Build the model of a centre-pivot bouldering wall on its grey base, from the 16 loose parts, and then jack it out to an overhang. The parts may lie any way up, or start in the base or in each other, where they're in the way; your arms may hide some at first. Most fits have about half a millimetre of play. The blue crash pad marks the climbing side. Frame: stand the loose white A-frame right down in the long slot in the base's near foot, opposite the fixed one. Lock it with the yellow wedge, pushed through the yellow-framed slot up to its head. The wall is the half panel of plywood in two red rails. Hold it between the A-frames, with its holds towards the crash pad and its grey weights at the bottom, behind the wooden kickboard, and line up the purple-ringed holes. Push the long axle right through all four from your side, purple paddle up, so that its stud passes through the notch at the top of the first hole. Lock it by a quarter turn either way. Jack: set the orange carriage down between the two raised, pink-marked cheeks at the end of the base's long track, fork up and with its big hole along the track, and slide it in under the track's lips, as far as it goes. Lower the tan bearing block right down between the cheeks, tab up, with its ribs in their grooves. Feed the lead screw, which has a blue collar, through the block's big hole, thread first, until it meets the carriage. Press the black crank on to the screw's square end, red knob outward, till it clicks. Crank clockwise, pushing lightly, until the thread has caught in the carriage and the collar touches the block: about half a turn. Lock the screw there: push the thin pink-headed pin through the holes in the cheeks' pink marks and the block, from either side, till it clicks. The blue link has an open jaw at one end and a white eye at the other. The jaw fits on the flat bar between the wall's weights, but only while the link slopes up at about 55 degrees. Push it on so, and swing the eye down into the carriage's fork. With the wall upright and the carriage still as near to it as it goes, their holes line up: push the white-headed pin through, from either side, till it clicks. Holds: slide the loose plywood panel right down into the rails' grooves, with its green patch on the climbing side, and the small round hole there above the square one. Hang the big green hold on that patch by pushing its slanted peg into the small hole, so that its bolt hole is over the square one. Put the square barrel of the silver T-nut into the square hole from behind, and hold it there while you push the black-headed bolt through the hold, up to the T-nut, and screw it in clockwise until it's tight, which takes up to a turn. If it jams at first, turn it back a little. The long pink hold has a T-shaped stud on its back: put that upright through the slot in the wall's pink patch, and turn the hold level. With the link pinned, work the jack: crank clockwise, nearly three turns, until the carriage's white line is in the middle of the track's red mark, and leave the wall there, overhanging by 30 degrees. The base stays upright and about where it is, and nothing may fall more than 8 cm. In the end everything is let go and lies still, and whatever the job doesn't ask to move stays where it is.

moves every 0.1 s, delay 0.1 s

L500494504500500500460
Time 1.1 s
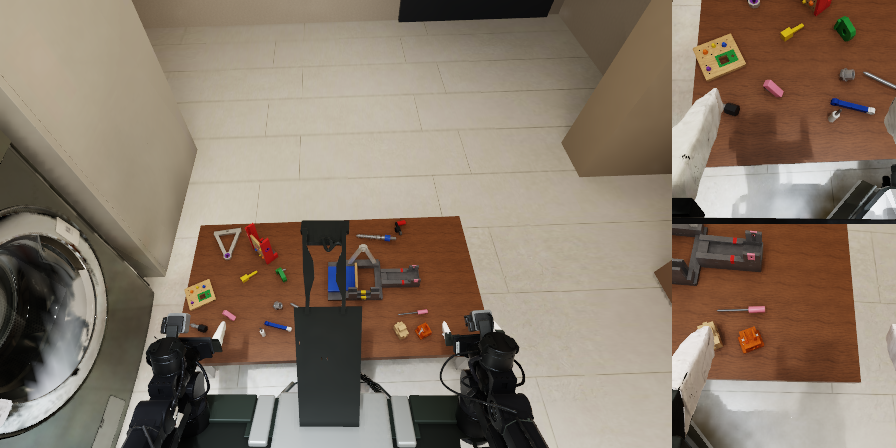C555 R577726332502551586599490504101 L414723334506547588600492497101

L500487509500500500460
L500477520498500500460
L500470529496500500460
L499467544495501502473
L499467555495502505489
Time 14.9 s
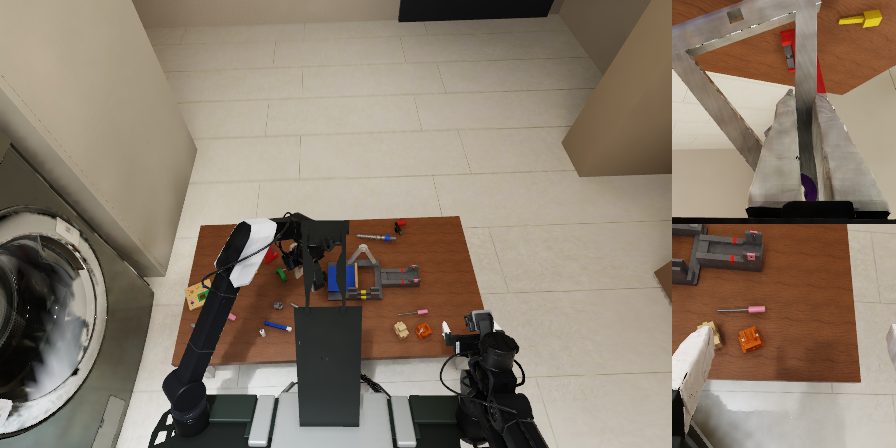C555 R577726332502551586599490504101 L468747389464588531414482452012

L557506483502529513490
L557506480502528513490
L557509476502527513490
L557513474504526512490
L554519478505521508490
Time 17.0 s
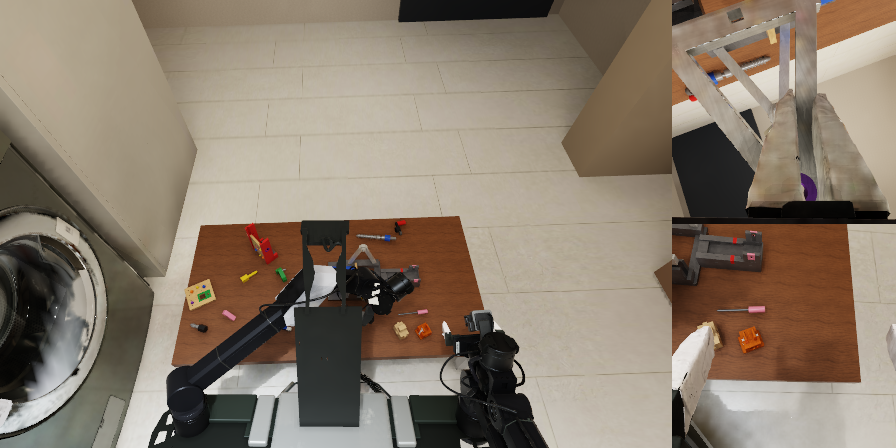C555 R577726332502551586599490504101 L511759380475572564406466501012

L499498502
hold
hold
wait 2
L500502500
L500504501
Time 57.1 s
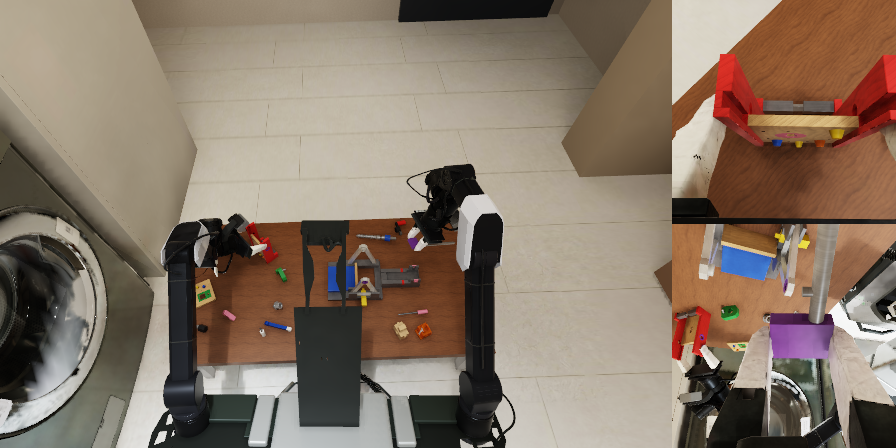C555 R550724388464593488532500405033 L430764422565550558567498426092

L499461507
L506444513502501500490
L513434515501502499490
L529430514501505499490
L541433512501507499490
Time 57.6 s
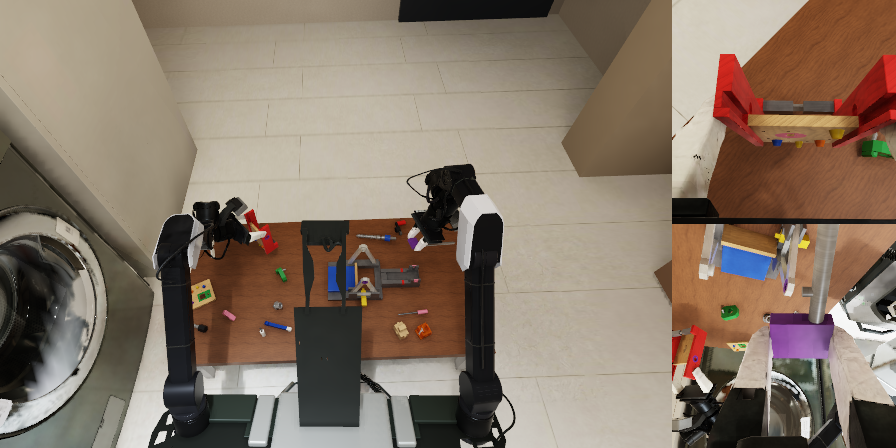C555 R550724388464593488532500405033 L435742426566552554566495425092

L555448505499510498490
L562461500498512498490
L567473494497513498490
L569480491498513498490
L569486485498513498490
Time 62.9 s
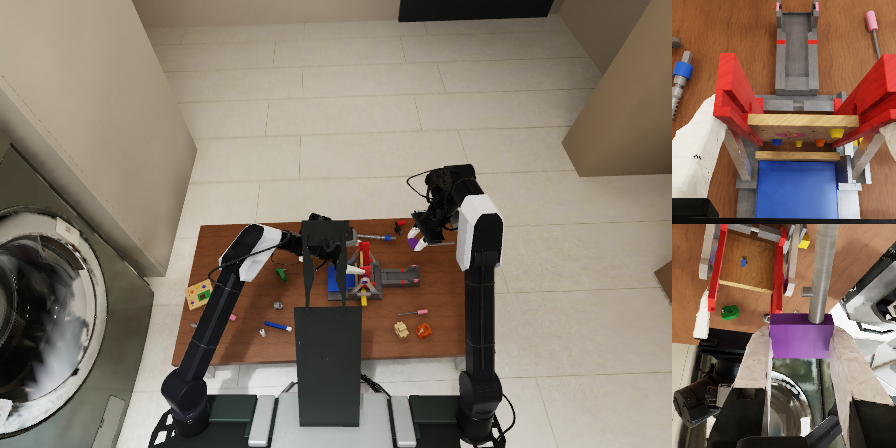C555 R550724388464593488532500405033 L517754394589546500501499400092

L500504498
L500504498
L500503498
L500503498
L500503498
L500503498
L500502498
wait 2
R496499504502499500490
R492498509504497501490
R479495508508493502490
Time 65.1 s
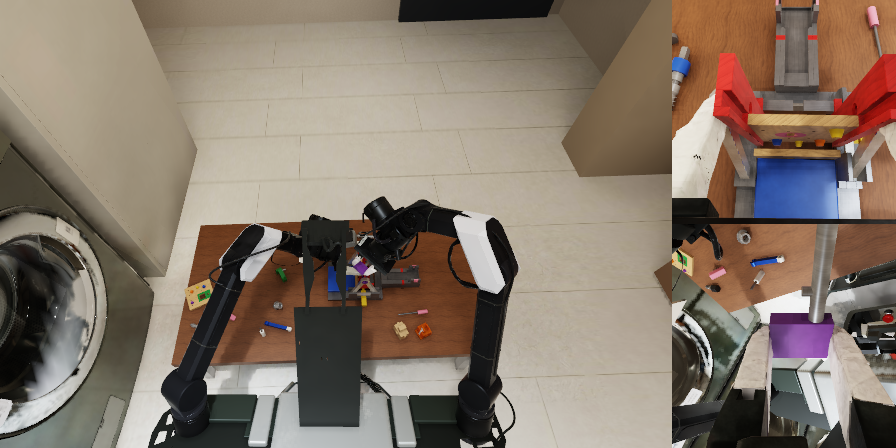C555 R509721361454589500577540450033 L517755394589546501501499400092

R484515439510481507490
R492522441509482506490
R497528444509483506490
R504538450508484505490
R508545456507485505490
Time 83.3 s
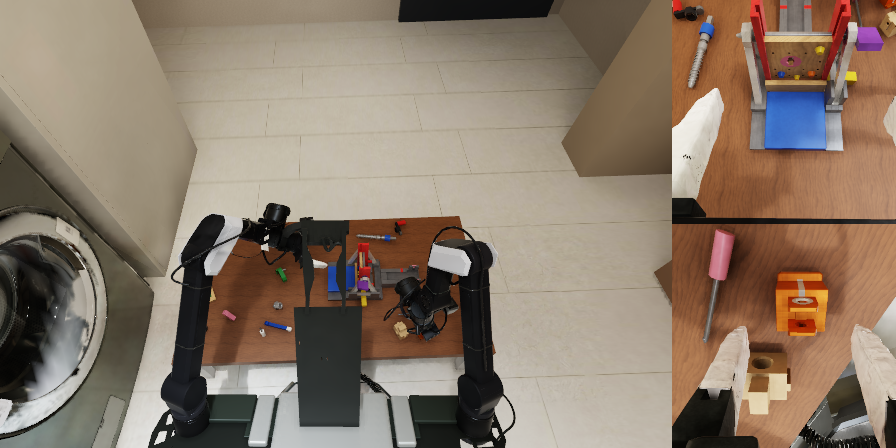C555 R561779347523597512543501410060 L489740394589546501501499400100

R504519500
R505523500
R504520499
R503514500
R501507502500501500460
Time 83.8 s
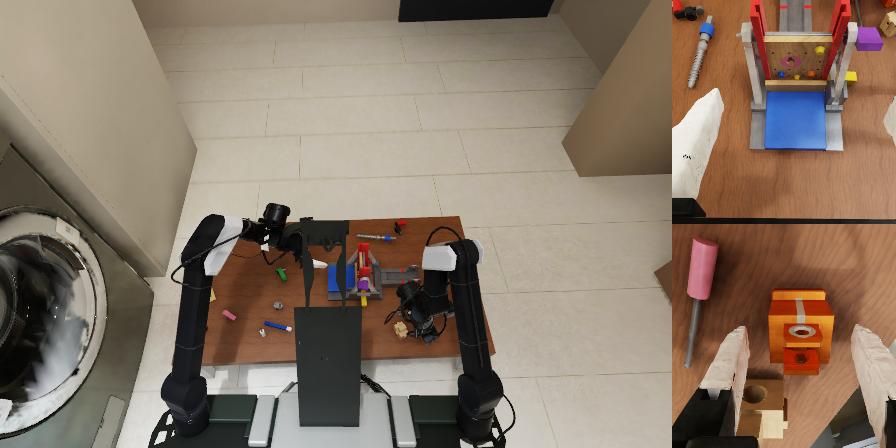C555 R563788347523597511543500410060 L489740394589546501501499400100

R501502502500501500460
R500501502501501500460
R500501502501500500468
R500500502501500500467
R500500502501500500467
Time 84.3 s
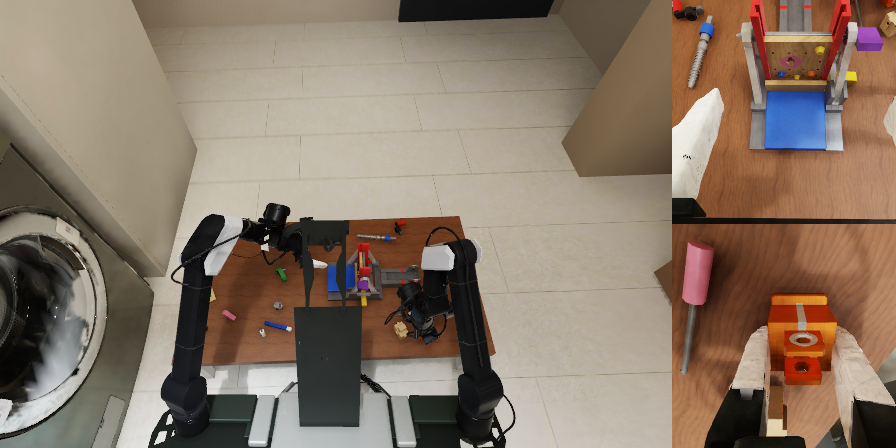C555 R563788348523597511543500410034 L489740394589546501501499400100

hold
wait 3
R499494500
R499488499
R499478500
R499470503
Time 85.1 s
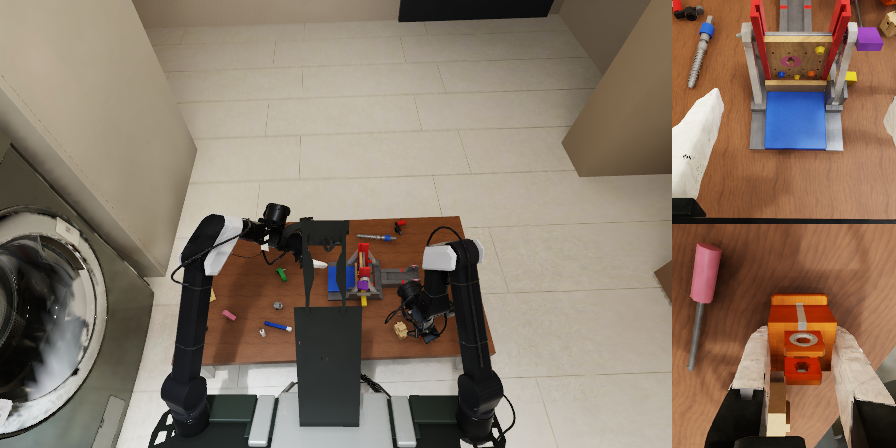C555 R563785348523597511543500409034 L489740394589546501501499400100

R495470519499490501490
R491473534498479502490
R490477545499474503490
R491479550500473503490
R494480550500472502490
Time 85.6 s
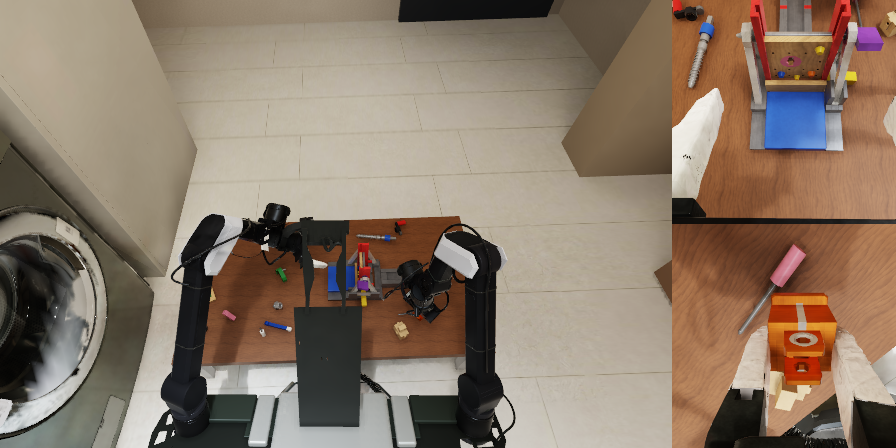C555 R560773363516598515574499432034 L489740394589546501501499400100

R496478550501472502490
R499477548502472501490
R501476547503471500490
R503479542503473500490
R504483538503475500490
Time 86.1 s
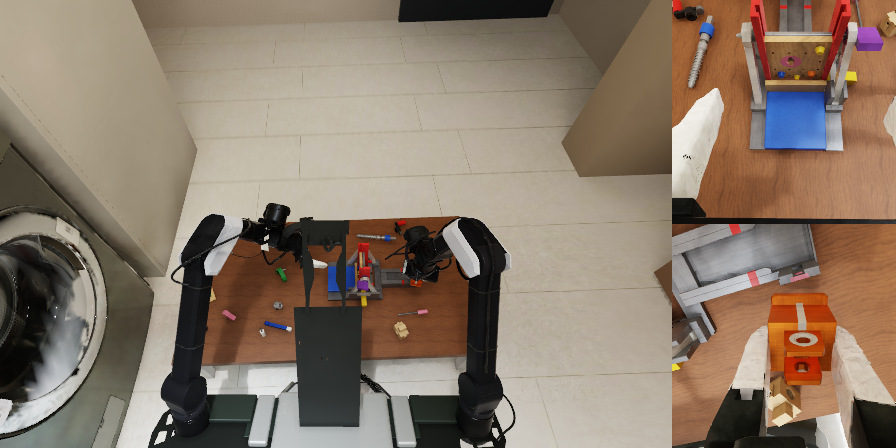C555 R559763387504597524598501482034 L489740394589546501501499400100

R504500526502483499490
R503516516501491499490
R501523503499495500490
R501521497
R501515495
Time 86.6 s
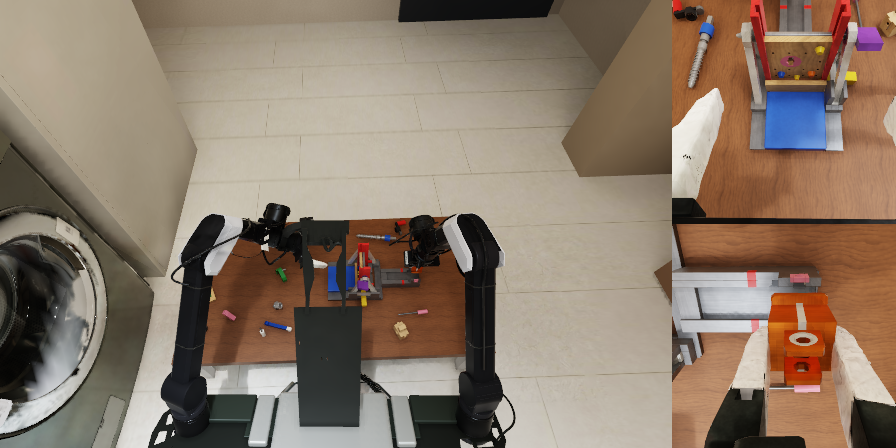C555 R561769395500597526600500500034 L489740394589546501501499400100

R500511496
R500506496
R500501497
R500499497
R499499498
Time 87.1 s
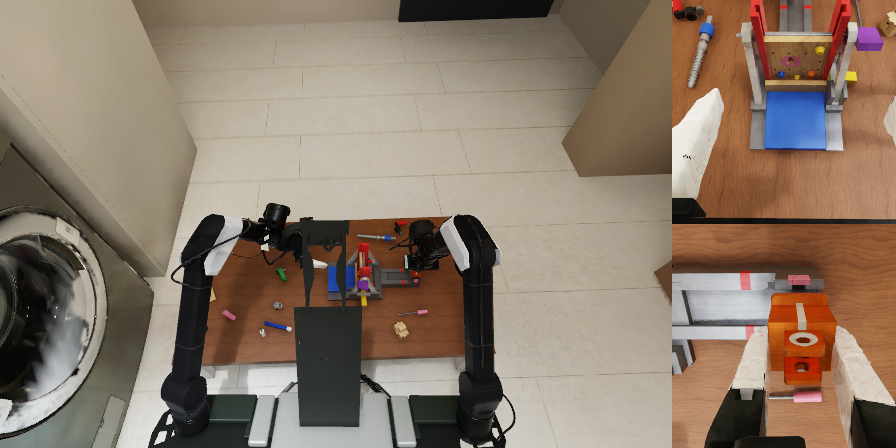C555 R561772394500597526600500500034 L489740394589546501501499400100

R499499498
R499499498
R499499498
R500498499
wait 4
R499502499
R498503500
R498505499
R499506499
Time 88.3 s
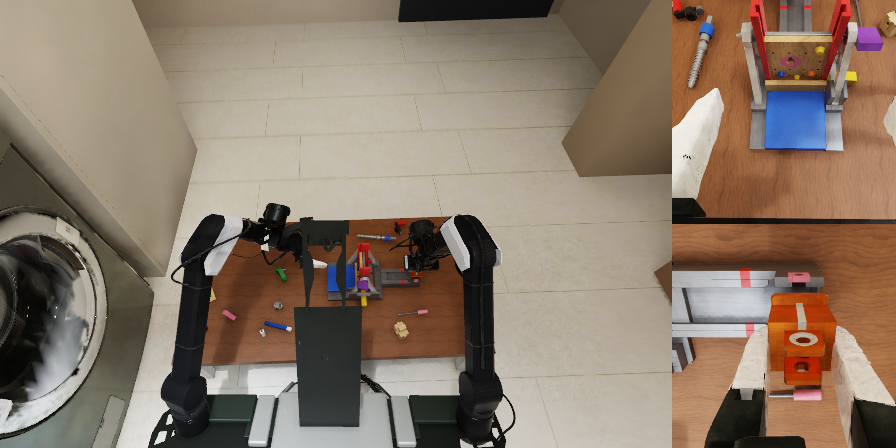C555 R561772394500597526600500500034 L489740394589546501501499400100

R499506500
R500506501
R501506500
R501506500
R500507500
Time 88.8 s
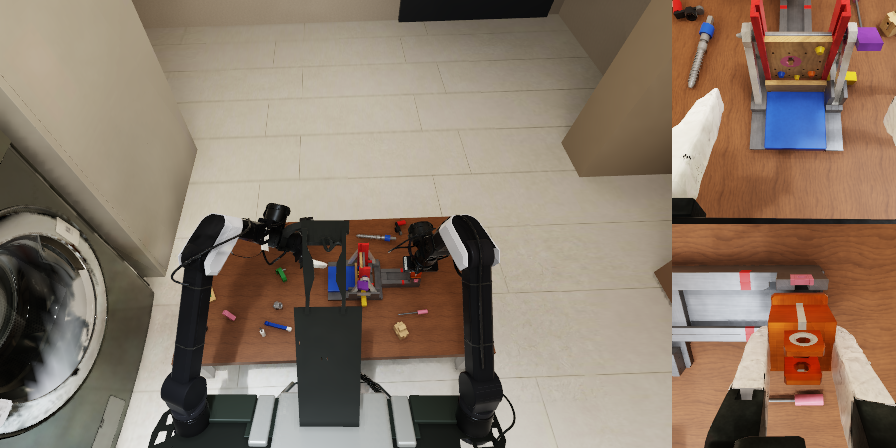C555 R561775394500597525600500500034 L489740394589546501501499400100

R499507501
R500505501
R500503501
hold
hold
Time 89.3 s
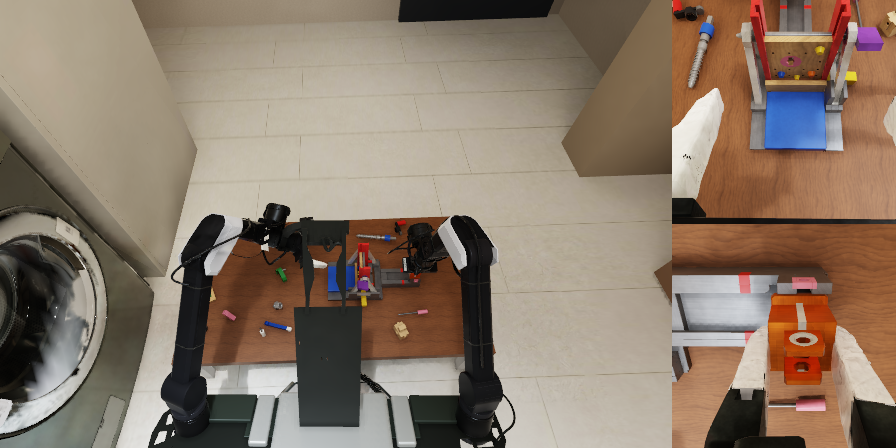C555 R561776394500597525600500500034 L489740394589546501501499400100

hold
R500506500
R500512499
R500516499
R501515499
R501510499
R501507499
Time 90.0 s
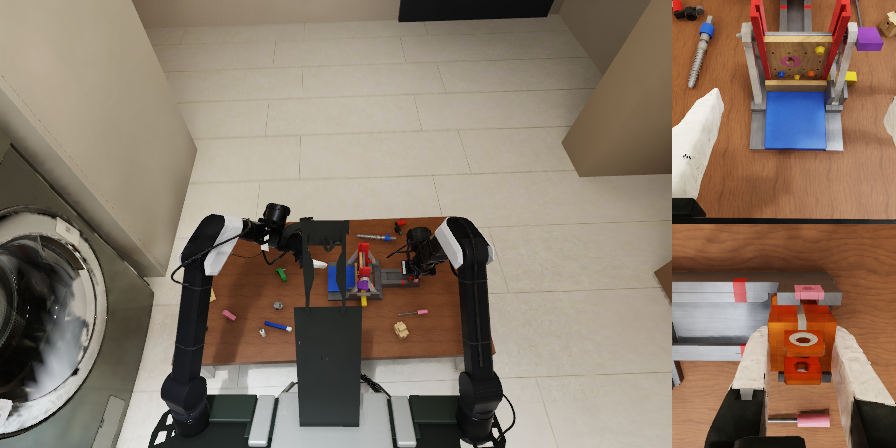C555 R561782394500597525600500500034 L489740394589546501501499400100

R500505500
R500503500
R500501499
R498500499
R494501500
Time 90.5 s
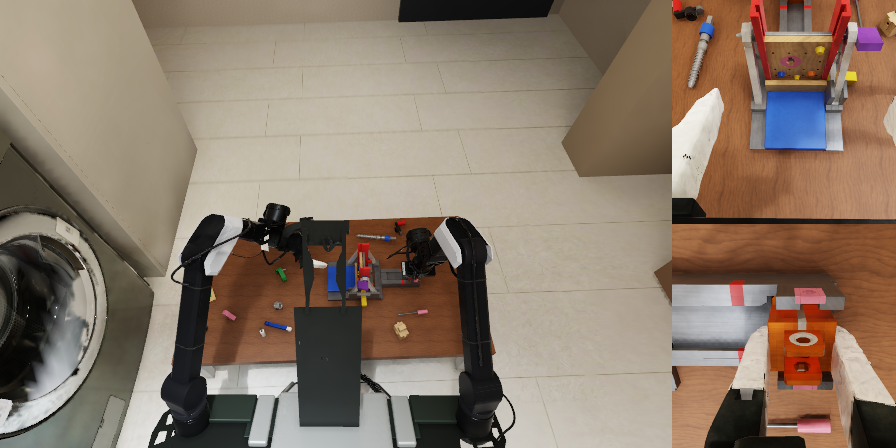C555 R561783394500597525600500500034 L489740394589546501501499400100

R495501499
R493500500
R493500500
R495500500
R498500500
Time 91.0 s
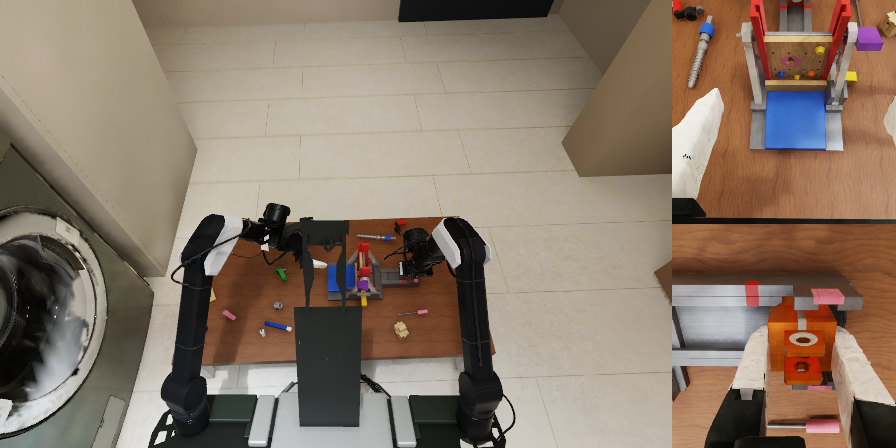C555 R558783394500597526600500501034 L489740394589546501501499400100

hold
hold
hold
R493500500
R487500500
R479499501
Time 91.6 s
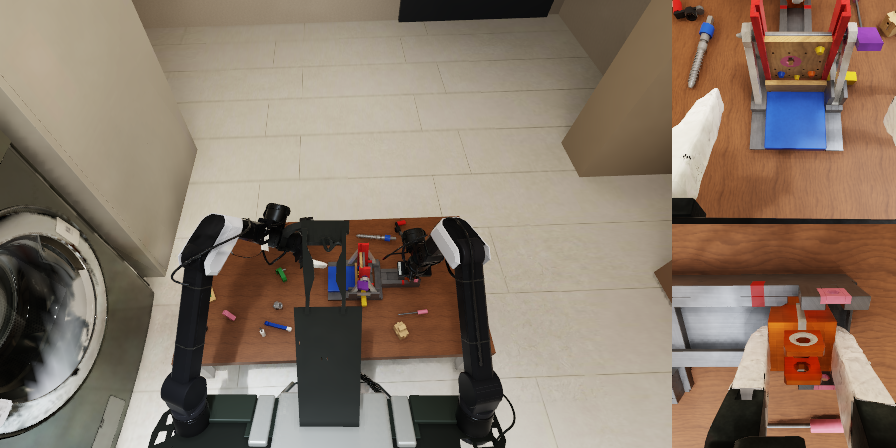C555 R556783394500597526600500500034 L489740394589546501501499400100

R476499501
R474500501
R475500501
R479500501
R481499501
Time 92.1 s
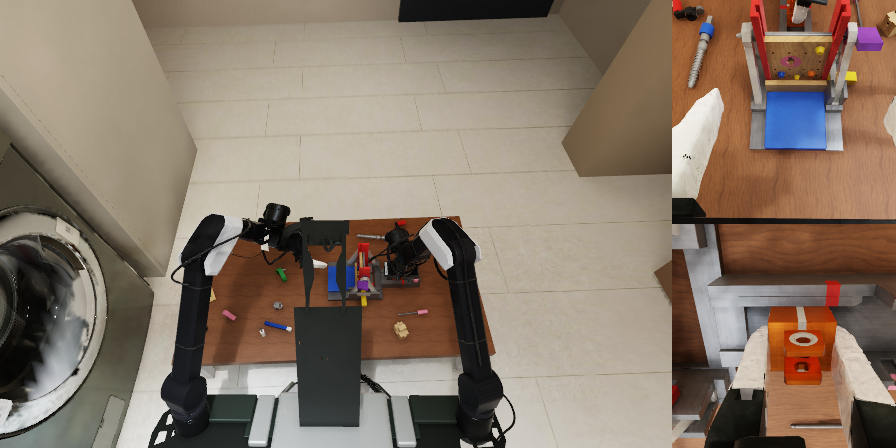C555 R546783394500597525600500500034 L489740394589546501501499400100

R489499501
R495500501
R498500500
hold
R499500500500500500515
R499500500500500500515
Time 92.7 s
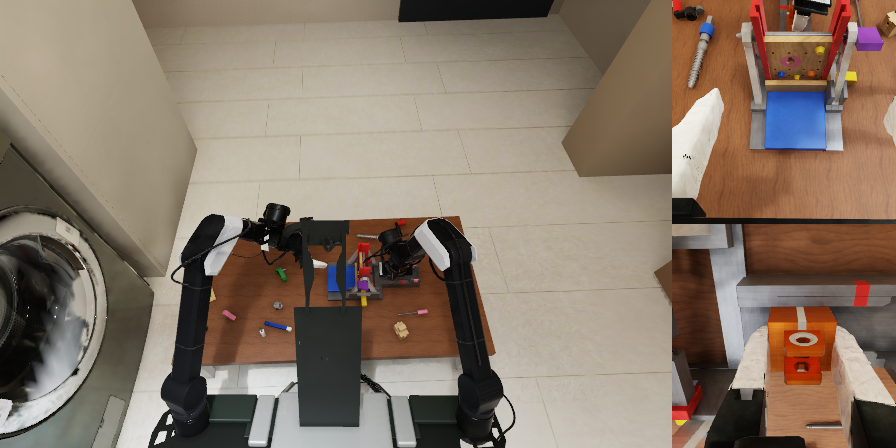C555 R543783394501597526600499500035 L489740394589546501501499400100

R499499500500500500512
hold
R501493499
R502486497
R502474493
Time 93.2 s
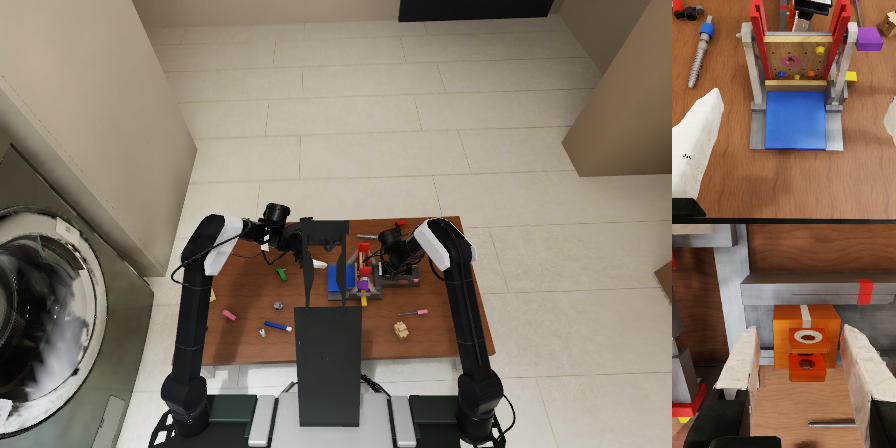C555 R542781394500597525600500500047 L489740394589546501501499400100

R502467491
R500465478498496500500
R499466466495492499500
R500474448492486497500
R501482438490482497500
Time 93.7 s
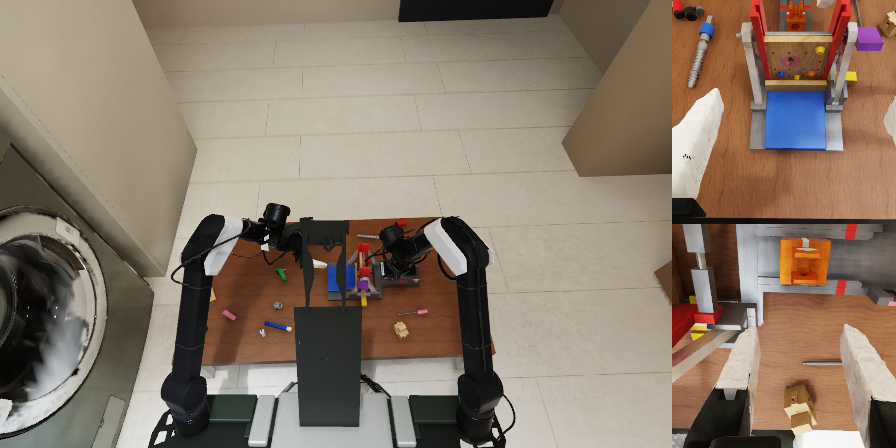C555 R542765381499598521600499509047 L489740394589546501501499400100

R506490431488481497500
R509494432488481497500
R511504442490484498500
R511513451492486498500
R508521470495492498500
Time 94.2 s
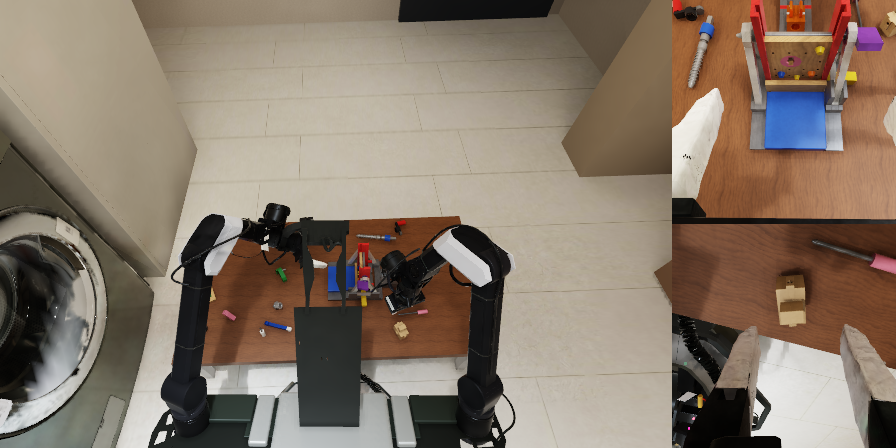C555 R545764352499600503592499538047 L489740394589546501501499400100

R506525484497496499500
R503521494
R504515495
R502508498
R502503498
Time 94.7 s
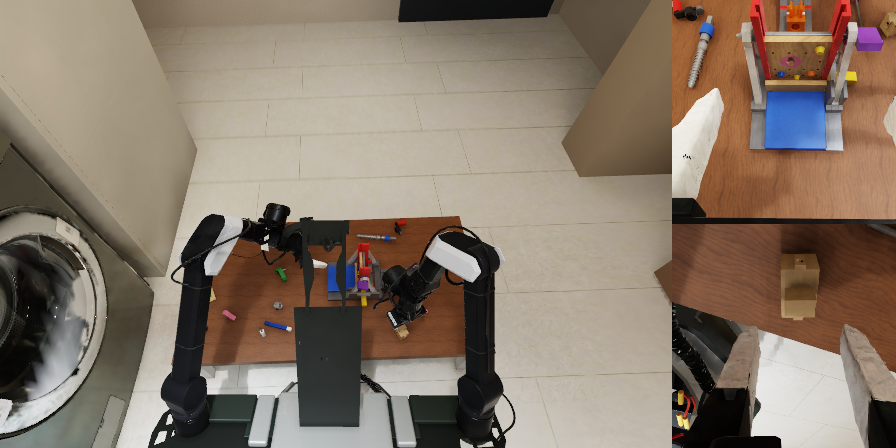C555 R545772349499600501591500541047 L489740394589546501501499400100

R502501498
R502501499
R502501499
hold
hold
hold
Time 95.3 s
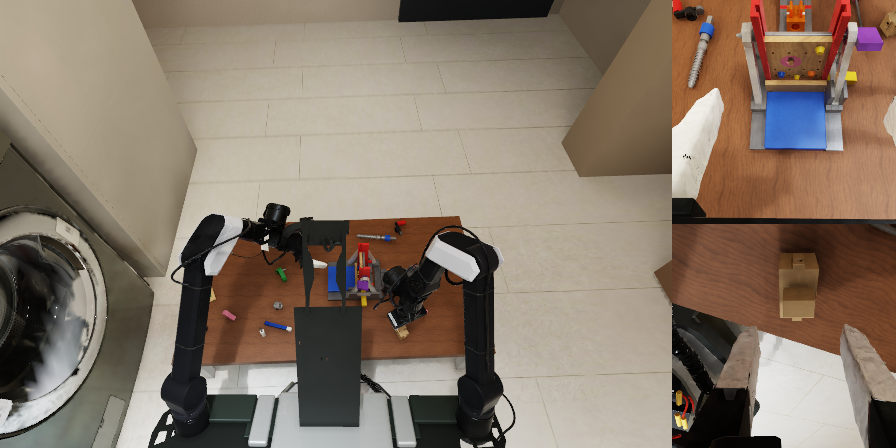C555 R546773348500600501591500542047 L489740394589546501501499400100

hold
R500506500
R500511500
R501519499
R501523498
R502520498
R501515498
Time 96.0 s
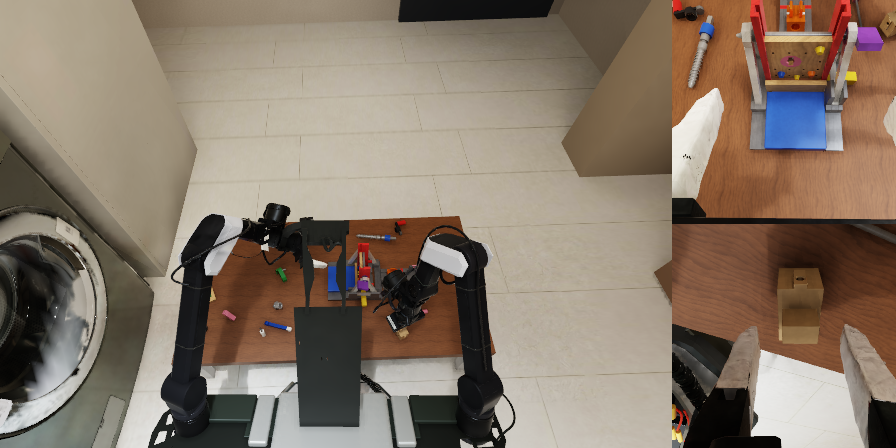C555 R546780348499600501591500542047 L489740394589546501501499400100

R501507500500500499460
R500502500500500500460
R500500500500500500468
R500500500500500500480
R500500500500500500480
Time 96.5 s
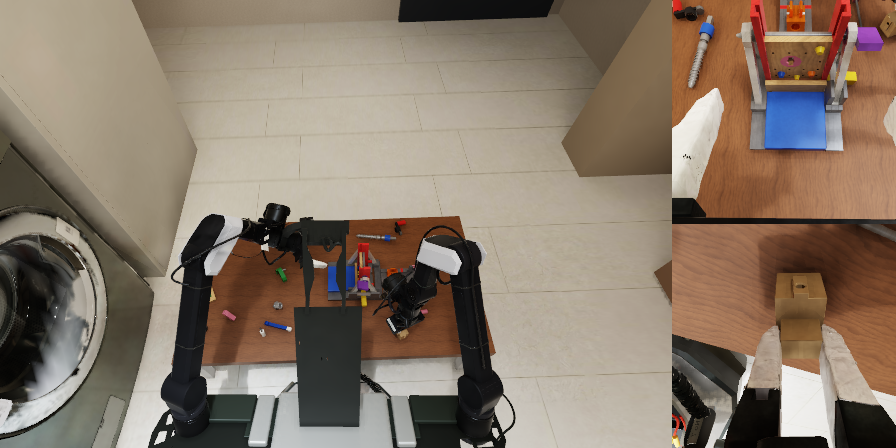C555 R546783348500600501591500542022 L489740394589546501501499400100

R500500500500500500480
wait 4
R500493501
R499486502
R498474506
R496467510
R497468531502506501490
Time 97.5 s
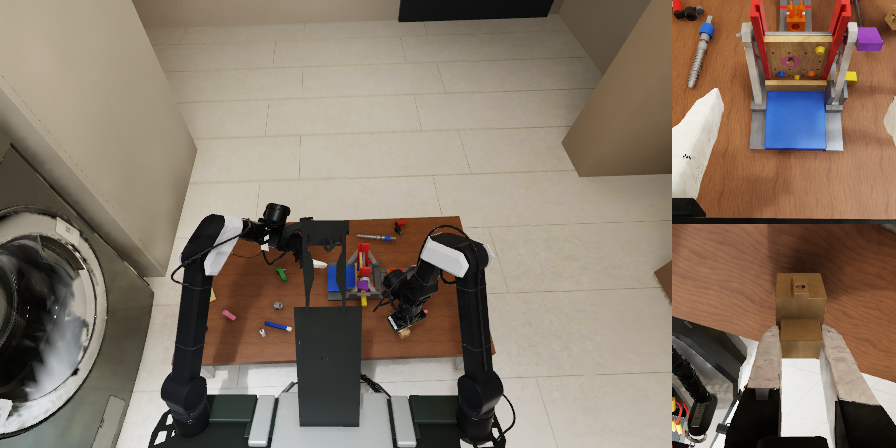C555 R546775349500600499591500542022 L489740394589546501501499400100

R499472549502512501490
R504475564503516501490
R509477566502516501490
R517476565502516500490
R522475561502516500490
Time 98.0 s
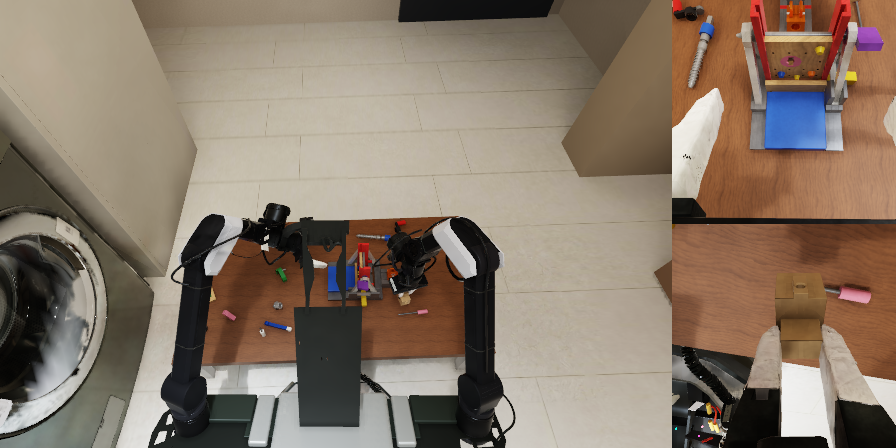C555 R550763374499600500598501521022 L489740394589546501501499400100

R526477554502516500490
R528480549503515500490
R522499533502511500490
R514517521501507500490
R506524506499503499490
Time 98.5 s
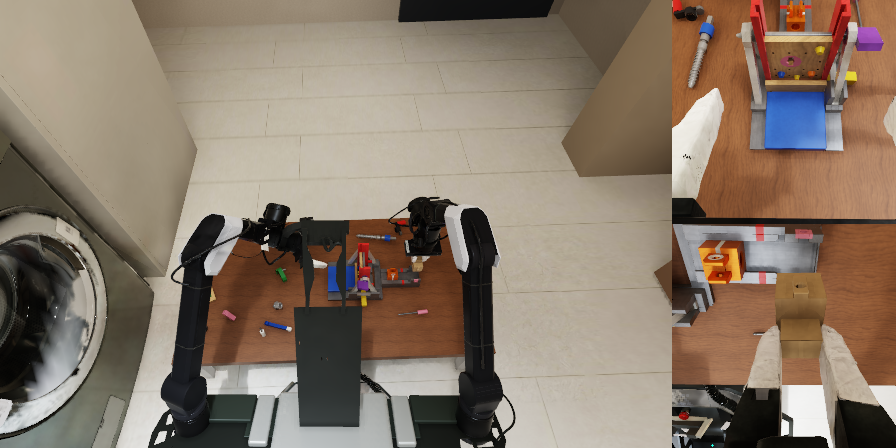C555 R561759393500600502600500500022 L489740394589546501501499400100

R502522500
R500514499
R500511500
R500506500
R500502500
